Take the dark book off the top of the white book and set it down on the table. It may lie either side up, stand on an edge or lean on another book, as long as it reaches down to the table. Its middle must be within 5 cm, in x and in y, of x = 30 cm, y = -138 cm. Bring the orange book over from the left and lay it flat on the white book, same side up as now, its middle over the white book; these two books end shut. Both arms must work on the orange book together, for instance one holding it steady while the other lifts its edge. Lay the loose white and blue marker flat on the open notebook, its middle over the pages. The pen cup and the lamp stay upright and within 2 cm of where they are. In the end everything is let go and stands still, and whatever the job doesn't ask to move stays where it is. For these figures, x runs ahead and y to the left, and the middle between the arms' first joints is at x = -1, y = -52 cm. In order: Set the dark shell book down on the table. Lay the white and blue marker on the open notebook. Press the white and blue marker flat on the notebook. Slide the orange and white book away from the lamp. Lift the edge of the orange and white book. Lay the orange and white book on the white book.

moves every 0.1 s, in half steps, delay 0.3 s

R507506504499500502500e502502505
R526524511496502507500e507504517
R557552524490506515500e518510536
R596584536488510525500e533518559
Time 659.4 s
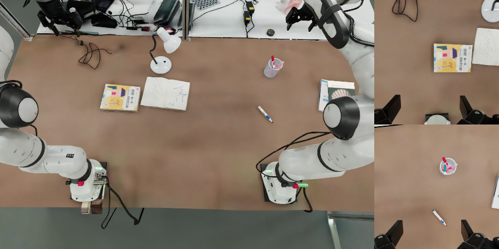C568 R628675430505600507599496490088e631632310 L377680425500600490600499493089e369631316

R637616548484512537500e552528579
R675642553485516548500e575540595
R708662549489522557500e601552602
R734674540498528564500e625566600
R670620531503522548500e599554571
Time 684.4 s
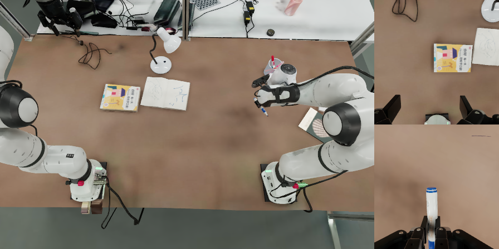C568 R612778390498600501588502547015e628631308 L377680425500600490600499493089e369631316

R409516517495514506490
R404516517494514508490
R400516517496516509490
R390516519496516509490
R407516516496514507490
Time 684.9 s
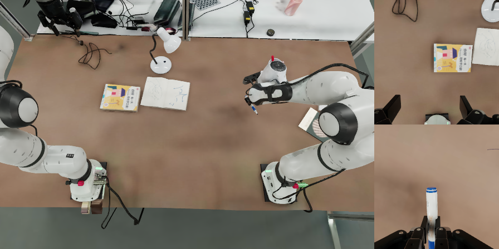C568 R599777393495600501591504541015e626632310 L377680425500600490600499493089e369631316

R403518516494514508490
R400518517494516508490
R390516519495516511490
R405518516496514509490
R402518514494514508490
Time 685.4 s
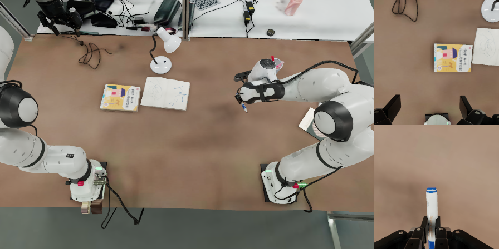C568 R585776396492600501593507535015e623634314 L377680425500600490600499493089e369631316

R399520515494516508490
R388518518494516508490
R404520513494514508490
R400520513494514508490
R397522514494516508490
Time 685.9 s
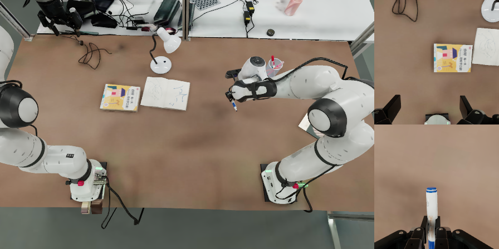C568 R572776399489599501595510529015e620635318 L377680425500600490600499493089e369631316

R387520516495516511490
R405522511494514508490
R401524511494514508490
R397524514494516508490
R387524516494516508490
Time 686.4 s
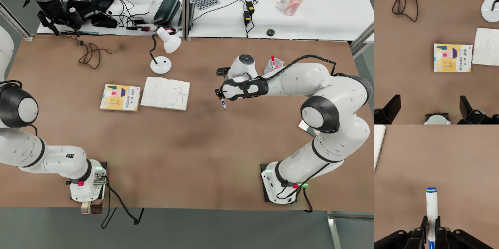C568 R557775402486599502597513522015e616638323 L377680425500600490600499493089e369631316

R403524510494514508490
R401524511494514508490
R398526512494514508490
R389524517494516508490
R405526511495512506490
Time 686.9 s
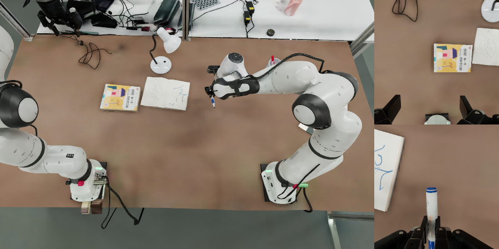C568 R542775405483598502597517515015e611642328 L377680425500600490600499493089e369631316

R403528512495514506490
R400530513495514506490
R392530516495516506490
R411530514496512504490
R408532515496512504490
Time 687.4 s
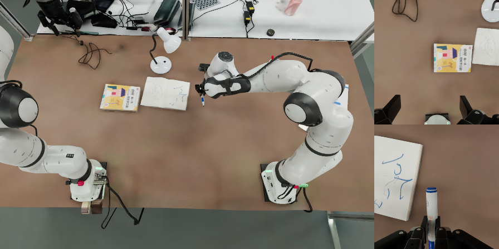C568 R527775408479598502597521508015e605646332 L377680425500600490600499493089e369631316

R406532518496514504490
R396532520496516504490
R414532516496514503490
R410536516496512503490
R406536518496514503490
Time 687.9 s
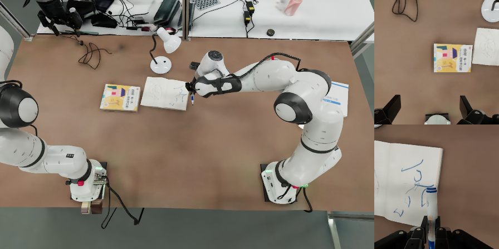C568 R512775410475597503597525500015e599652336 L377680425500600490600499493089e369631316

R396536520496516503490
R413536517496512503490
R409538517498512504490
R406540518498514504490
R403540519498514504490
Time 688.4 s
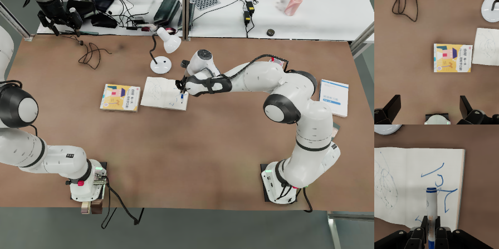C568 R499775413472596503596528494015e593658339 L377680425500600490600499493089e369631316

R412540515497512501490
R420540512497508501490
R431540513498506499490
R440538513
R448536510
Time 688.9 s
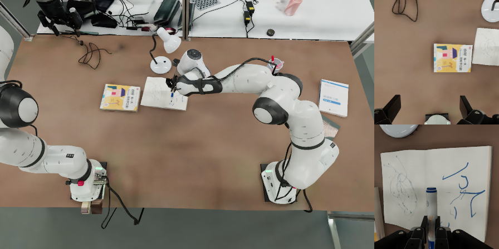C568 R484776416470595504594531487015e586666341 L377680425500600490600499493089e369631316

R454536506
R460536505
R462536504
R463536502501506498490
R463536502
